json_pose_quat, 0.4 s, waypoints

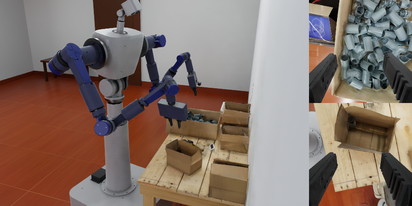R 447 -73 283, -1 35 -94, 100 1 -1, 41. L 289 532 268, 25 10 -96, 36 -93 -1, 44. Base. Head 17 63. Camera 1066 -1257 893, -50 79 -34, 84 54 0
{"right": {"position": [0.447, -0.073, 0.283], "rotation": [0.128, -0.694, -0.698, -0.121], "gripper": 0.041}, "left": {"position": [0.289, 0.532, 0.268], "rotation": [0.028, -0.974, -0.181, -0.133], "gripper": 0.044}, "base": [0.000, 0.000, 0.000], "head": [0.299, 1.099]}

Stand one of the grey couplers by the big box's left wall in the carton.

{"right": {"position": [0.446, -0.073, 0.283], "gripper": 0.040}, "left": {"position": [0.290, 0.537, 0.255], "rotation": [0.032, -0.973, -0.202, -0.111], "gripper": 0.039}}
